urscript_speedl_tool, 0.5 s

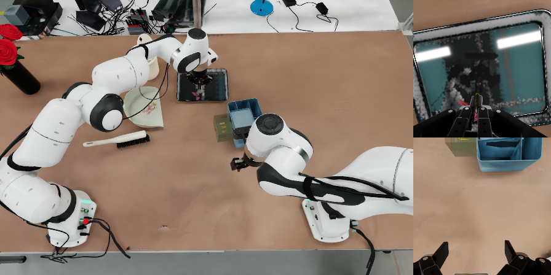R 162 955 308, 1 100 0, 98 -1 20, 88. L -35 1099 780, 0 100 0, 99 0 -16, 7. Camera 1141, 0 91 41, 100 0 0

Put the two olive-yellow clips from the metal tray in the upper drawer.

speedl(in_tool([0.000, 0.000, 0.000, 0.00, 0.00, 0.00]), a=5) # right
rq_move(0) # right
speedl(in_tool([-0.001, 0.000, 0.000, 0.00, 0.00, 0.00]), a=5) # left
rq_move(255) # left
